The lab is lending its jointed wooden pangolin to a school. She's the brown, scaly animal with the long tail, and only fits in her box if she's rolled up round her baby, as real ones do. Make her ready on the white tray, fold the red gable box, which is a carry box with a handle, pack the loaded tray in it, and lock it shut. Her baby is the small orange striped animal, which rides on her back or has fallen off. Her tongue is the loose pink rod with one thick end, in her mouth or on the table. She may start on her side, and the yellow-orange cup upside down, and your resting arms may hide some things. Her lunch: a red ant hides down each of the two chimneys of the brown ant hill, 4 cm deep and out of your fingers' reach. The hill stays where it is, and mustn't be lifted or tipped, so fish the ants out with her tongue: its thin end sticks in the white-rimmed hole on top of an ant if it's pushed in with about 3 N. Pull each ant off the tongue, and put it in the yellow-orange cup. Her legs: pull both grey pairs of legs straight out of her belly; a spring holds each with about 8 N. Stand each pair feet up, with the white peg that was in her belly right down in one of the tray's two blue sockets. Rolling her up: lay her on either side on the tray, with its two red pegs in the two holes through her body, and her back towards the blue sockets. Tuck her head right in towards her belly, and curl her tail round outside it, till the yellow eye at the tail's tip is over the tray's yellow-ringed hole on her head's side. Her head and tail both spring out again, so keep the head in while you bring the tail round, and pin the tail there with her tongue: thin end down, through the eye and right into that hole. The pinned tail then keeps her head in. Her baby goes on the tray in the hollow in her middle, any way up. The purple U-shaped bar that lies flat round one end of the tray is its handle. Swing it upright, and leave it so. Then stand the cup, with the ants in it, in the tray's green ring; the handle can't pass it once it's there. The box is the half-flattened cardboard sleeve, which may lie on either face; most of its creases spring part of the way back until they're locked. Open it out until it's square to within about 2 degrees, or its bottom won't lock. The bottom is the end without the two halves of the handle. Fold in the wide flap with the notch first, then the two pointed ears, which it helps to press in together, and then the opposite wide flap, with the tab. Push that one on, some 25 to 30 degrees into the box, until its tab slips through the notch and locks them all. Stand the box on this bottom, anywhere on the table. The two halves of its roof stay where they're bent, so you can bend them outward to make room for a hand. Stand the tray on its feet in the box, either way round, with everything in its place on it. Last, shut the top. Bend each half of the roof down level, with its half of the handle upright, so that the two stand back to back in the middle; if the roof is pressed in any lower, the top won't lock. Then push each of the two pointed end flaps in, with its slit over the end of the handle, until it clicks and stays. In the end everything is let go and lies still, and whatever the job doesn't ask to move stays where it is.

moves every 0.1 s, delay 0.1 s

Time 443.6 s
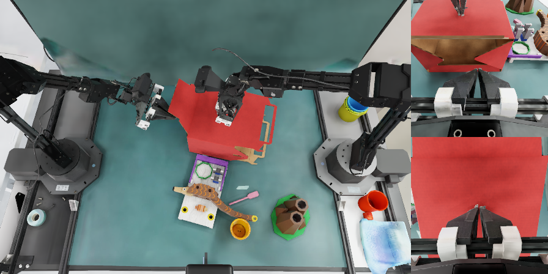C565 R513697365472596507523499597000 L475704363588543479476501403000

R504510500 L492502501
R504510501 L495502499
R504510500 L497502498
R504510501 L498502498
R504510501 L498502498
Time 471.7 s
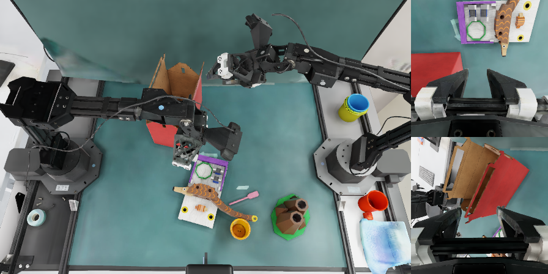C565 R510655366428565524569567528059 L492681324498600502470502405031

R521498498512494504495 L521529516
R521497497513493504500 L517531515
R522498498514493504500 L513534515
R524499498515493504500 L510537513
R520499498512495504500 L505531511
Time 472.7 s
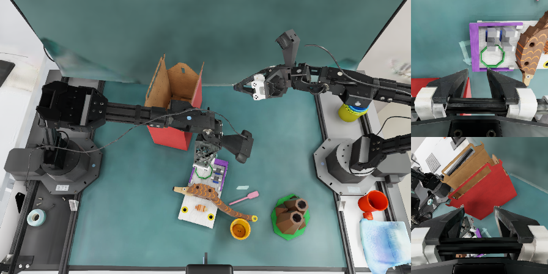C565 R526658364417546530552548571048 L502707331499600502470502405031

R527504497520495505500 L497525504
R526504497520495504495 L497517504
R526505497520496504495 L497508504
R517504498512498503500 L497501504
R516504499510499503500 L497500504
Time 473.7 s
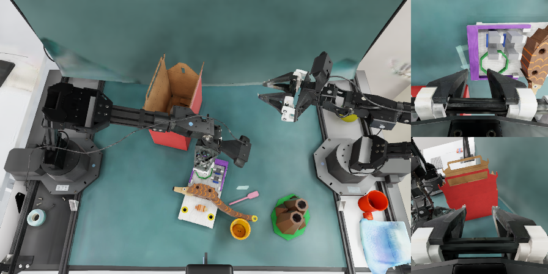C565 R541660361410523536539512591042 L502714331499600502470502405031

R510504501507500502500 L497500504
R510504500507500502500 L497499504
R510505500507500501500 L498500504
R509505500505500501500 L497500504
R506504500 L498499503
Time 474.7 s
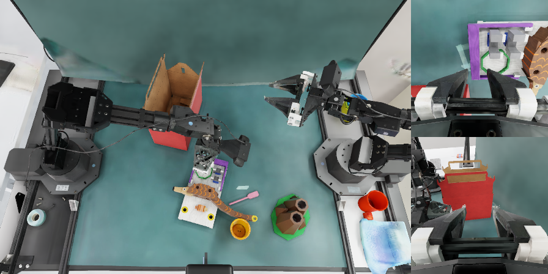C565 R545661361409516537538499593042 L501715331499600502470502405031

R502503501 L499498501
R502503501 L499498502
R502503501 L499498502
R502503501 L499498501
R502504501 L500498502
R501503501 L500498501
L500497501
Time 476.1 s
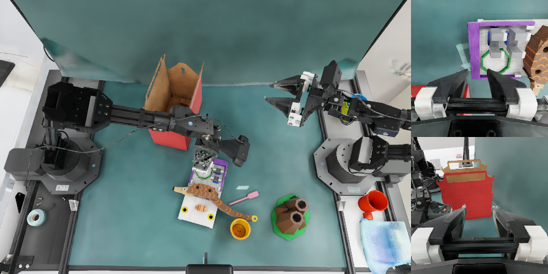C565 R545661361409516538538500592042 L500716332498600502470502405031

L497505504500497499500
L498504503
L500503501
L500503501
L500503500
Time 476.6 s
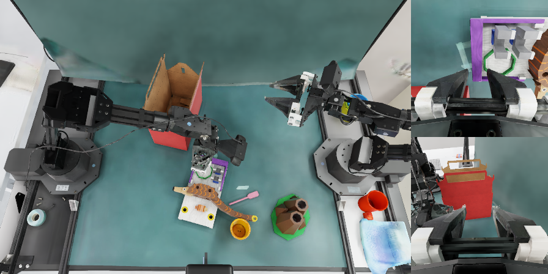C565 R545661361409516538538500592042 L499719333499600502472502404031

L501504500
L500505500
L500506500
L500508500
L500509500
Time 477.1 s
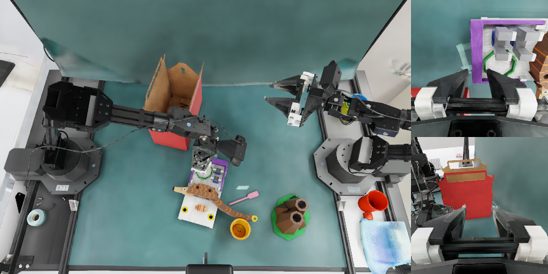C565 R545661361409516538538500592042 L500720333500600502472502404031

L499510500
L498510500
L498508500
L498506500
L499506500
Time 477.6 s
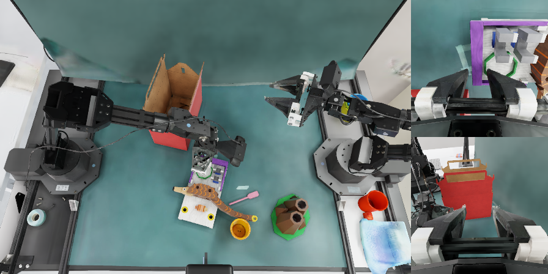C565 R545661361409516538538500592042 L500721333501600502472502404031

L499506500
L499506500
L499506500
L499505500
L499505500
L499504500
L500503500
L500503500
L500503500
L500503500
L500503500
L500503500
L499504500
L500503500
L500503500
L500503500
L499503500500500500468
L500503500500500500468
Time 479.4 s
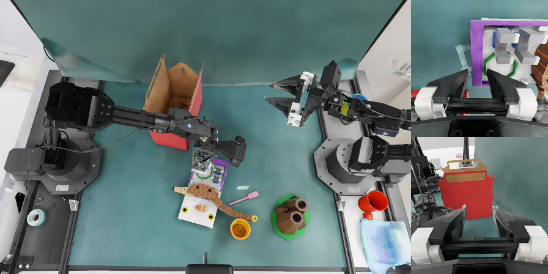C565 R545661361409516538538500592042 L500722333500600502473502404025

L500501501500500500481
L499500501500500500483
L499499500499500500483
L500499501500500500483
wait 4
L499495500504500499490
L500489500509500498490
L499485500513500497490
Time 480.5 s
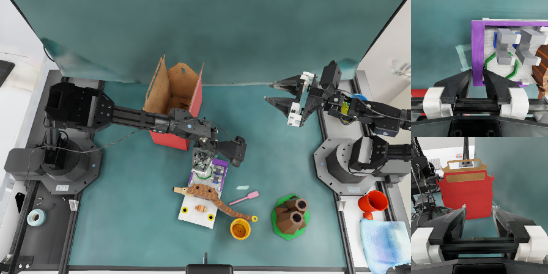C565 R545661361409516538538500592042 L500721333500600504474504404018

L499481499514501496490
L499479499515501495490
L499479498516501494490
L499478497517501494490
L499477496518502494490
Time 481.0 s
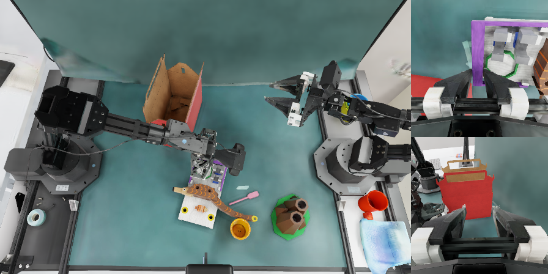C565 R545661361409516538538500592042 L499717332504597525475525407018

L498478495518502494490
L498478494519502494490
L498478494519502494490
L498478493519502494490
L498479492519502494490
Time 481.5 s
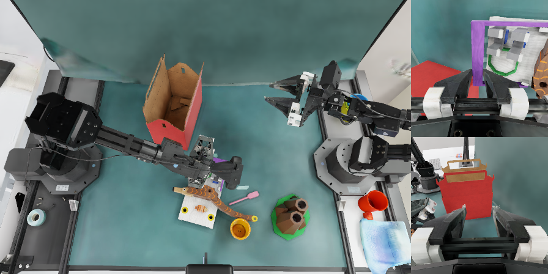C565 R545661361409516538538500592042 L499711331510586550477551417018

L498480491519502494490
L499481490519502493490
L500483488519502494490
L499484487519502494490
L499484487519502494490
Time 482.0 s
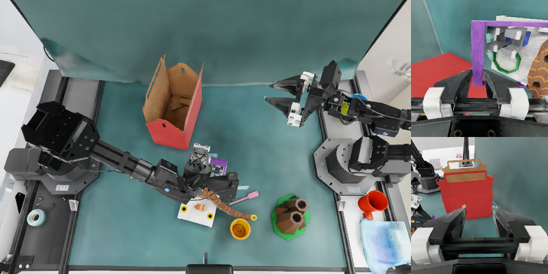C565 R545661361409516538538500592042 L497706328515569570481572433018

L500485488517502494490
L501486489514502494490
L501487489513502495490
L502488492510502496490
L503490494506502497490
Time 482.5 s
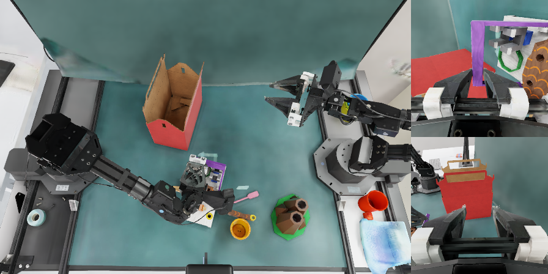C565 R545661361409516538538500592042 L496703324519552583484585450018

L503492496502502497490
L503492496501501497490
L503493496501501497490
L503492496501501497490
L503492496501501497490
L503492496501501497490
L503493496501501497490
L503492496501501497490
L503492496501501497490
L503492496501502497490
L503492496501501497490
L503493496501501497490
L504492496501502497523
L503492496501501497523
L503492496501501497519
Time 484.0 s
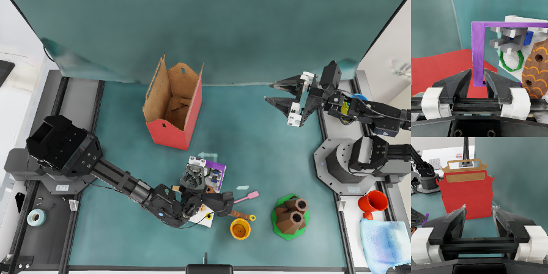C565 R545661361409516538538500592042 L496703324520550584484587453028

L503493496501501497500
L503493496501502497500
L503494495
L502494495
L502496497493500501500
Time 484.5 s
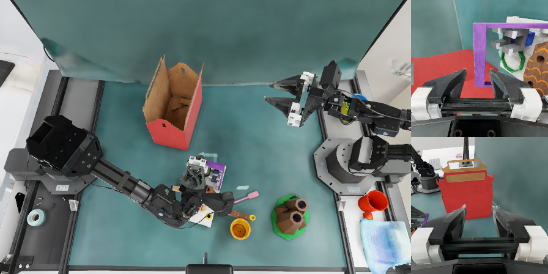C565 R545661361409516538538500592042 L497702324520549585485587453039

L501498498486498505500
L502497499480498506500
L502493502478497505500
L503491502477497503500
L503491501477498503500
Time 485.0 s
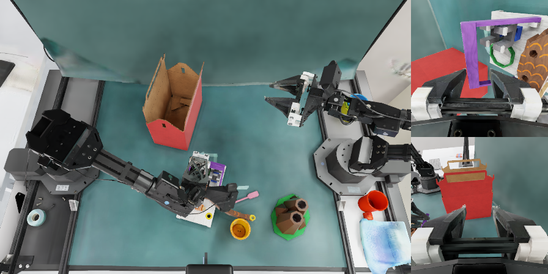C565 R545661361409516538538500592042 L495706324510569572476572435039

L503492500477499502500
L503492500477499502500
L503492499476500500500
L504492500476500499500
L504491499476500498500
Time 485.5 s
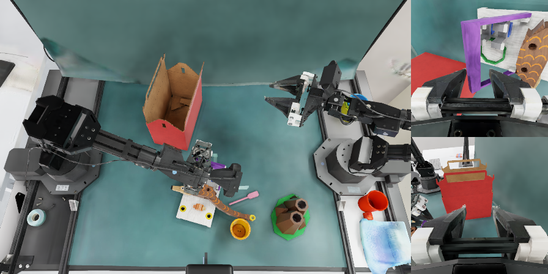C565 R545661361409516538538500592042 L495708325501589545473544414039

L503492499476500498500
L502491495480500497500
L500491491485500496500
L497491485492501497500
L496491482496501497500
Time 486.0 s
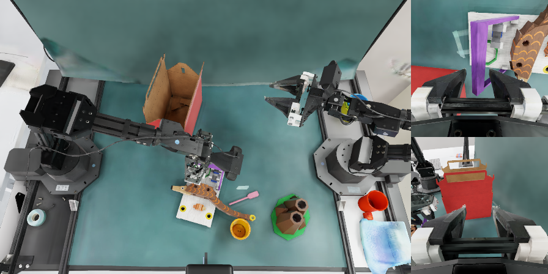C565 R545661361409516538538500592042 L495708325500598518474517405039

L496489480499502497500
L496488478499502498500
L496487477499502498500
L496488478
L497488477499502497500
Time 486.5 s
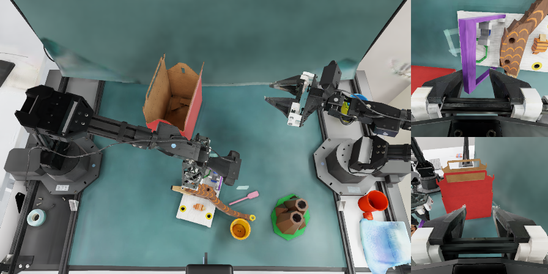C565 R545661361409516538538500592042 L493707320500599516475516405039

L497488476499502497500
L497490477499502497500
L497490480499502498500
L497490484
L498490485
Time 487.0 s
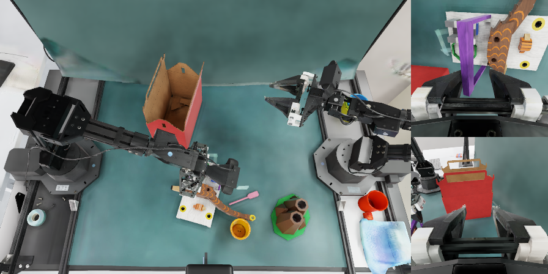C565 R545661361409516538538500592042 L492706314501599516474516405039

L498490485500501497500
L499489484499502497500
L499489486499502497500
L500490490499502497500
L501490492499501497500
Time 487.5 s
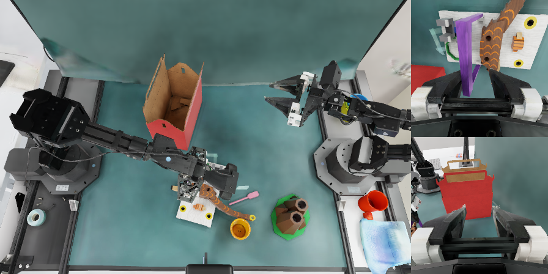C565 R545661361409516538538500592042 L491706311500599516474516405039

L500490493499501497500
L500490493499501497500
L501490493499502497500
L501491493499502497500
L501491494500502497500
L501490494500502497500
L500491493499501497500
L500491493499501497500
L500490493499501497500
L500491493500502498500
L500491493
L500491494499502498500
L501491494499501497500
L501491493499502497500
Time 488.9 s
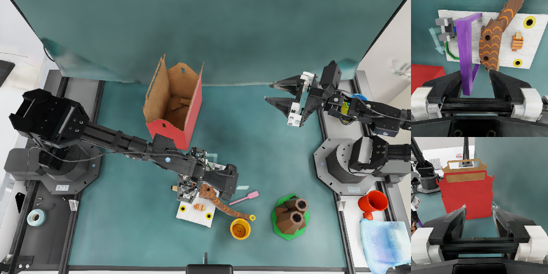C565 R545661361409516538538500592042 L491706311500599516474516405040

L502491494499502497500
L502491494499502497500
L501491498499501497500
L501490501499501497500
L502490505499501497500
L501491508
L500479506
L500466501
L502457496500501497500
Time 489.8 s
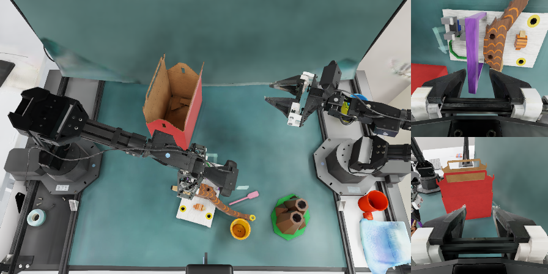C565 R545661361409516538538500592042 L491704313500599516474515405040

L505453494500502496500
L518461489499497492500
L532469486498492487500
L528480486498493488500
L531488486498492489500
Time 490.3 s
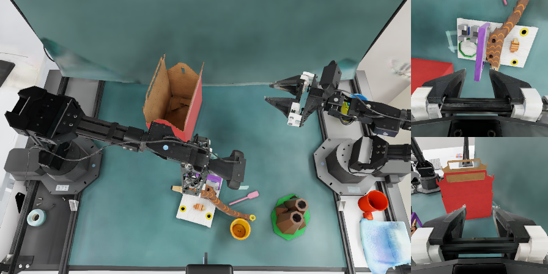C565 R545661361409516538538500592042 L497691312506599515482516403040

L536489484497490488500
L535491485497491489500
L537493484496491488500
L539496483496489488500
L534496484497491489500
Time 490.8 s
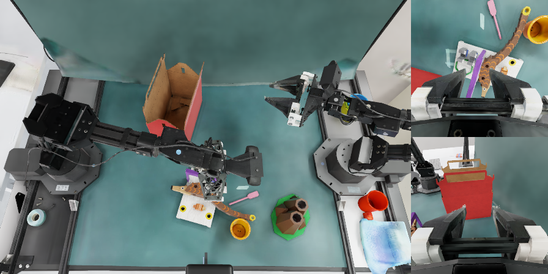C565 R545661361409516538538500592042 L511690307518598513501513401040

L532503485497490491493
L533510485496489491493
L527510488497491493495
L524513488497492494492
L524518489497490495493
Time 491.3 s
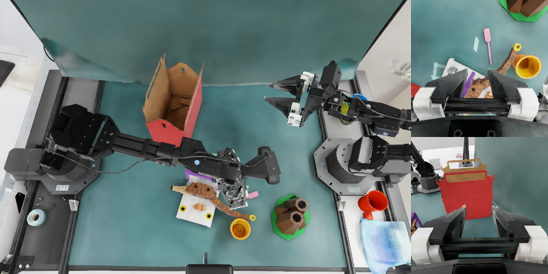C565 R545661361409516538538500592042 L523696304524596512520508402032

L520514489498492495500
L517515490498494495494
L515515491498494496495
L513513490498495496500
L509510492499498497500
